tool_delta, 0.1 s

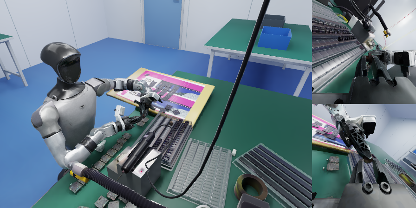R -77 588 736, 81 4 58, 52 -49 -70, 20. L -63 585 748, -9 18 -98, -72 -69 -5, 12. Camera 729, 0 57 82, 100 0 0

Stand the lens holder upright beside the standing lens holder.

R500500500499500500491 L500500500500500500518
